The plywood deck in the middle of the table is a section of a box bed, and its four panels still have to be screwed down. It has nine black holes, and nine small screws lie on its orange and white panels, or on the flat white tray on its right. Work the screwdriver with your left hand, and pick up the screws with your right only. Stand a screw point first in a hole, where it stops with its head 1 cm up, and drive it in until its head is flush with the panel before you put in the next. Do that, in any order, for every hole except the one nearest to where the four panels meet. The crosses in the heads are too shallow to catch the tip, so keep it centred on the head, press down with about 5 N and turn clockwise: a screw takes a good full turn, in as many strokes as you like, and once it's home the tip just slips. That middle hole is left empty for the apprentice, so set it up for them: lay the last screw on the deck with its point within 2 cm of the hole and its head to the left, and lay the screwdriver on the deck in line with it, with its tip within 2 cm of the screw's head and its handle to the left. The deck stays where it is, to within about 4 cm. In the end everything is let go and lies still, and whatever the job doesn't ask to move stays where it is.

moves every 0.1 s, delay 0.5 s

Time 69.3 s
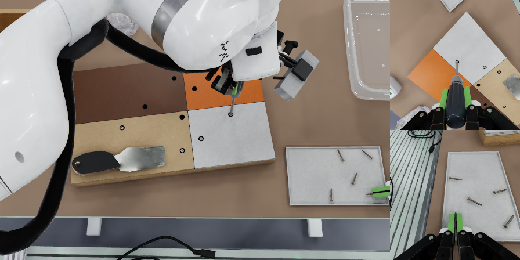C570 R588712287421561498498500600005e657604191 L512669333500600500439500421027e423596252

R490474506501500490494 L499492501499505500490
R477465511501500477494 L484485510500481500490
R469468515501500467494 L469480518500463501490
R458472521501500461494 L454483526500458500490
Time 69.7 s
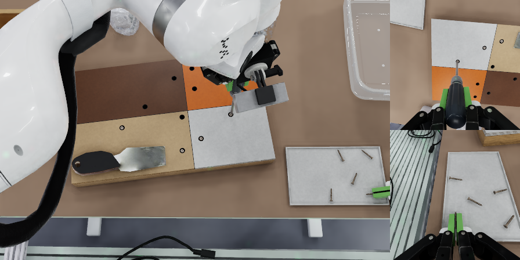C570 R588712287421561498498500600005e656604191 L514669333499600500402500480027e422597254

R453475525502501460494 L452488526499459500490
R451478528502501460494e426461541 L452493527500459500490
R450482528502501462494 L451495527500458500490
R452485530503495465494 L452496527500458500490
